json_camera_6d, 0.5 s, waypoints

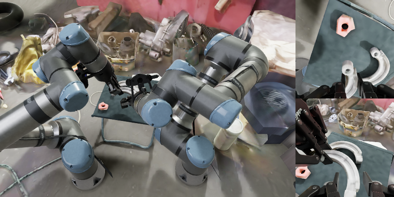R -51 -7 826, -25 -15 96, 95 -23 21, 47. L -117 -33 850, 34 50 79, -28 -75 60, 24. Camera 971, 2 -63 -78
{"right": {"position": [-0.051, -0.007, 0.826], "rotation": [-0.192, -0.961, -0.202, 0.949, -0.234, 0.213], "gripper": 0.047}, "left": {"position": [-0.117, -0.033, 0.850], "rotation": [-0.897, 0.426, 0.116, -0.279, -0.751, 0.598], "gripper": 0.024}}

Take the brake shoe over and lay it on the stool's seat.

{"right": {"position": [-0.052, -0.008, 0.830], "rotation": [-0.194, -0.960, -0.200, 0.950, -0.235, 0.206], "gripper": 0.006}, "left": {"position": [-0.116, -0.033, 0.850], "rotation": [-0.897, 0.426, 0.114, -0.280, -0.750, 0.599], "gripper": 0.000}}
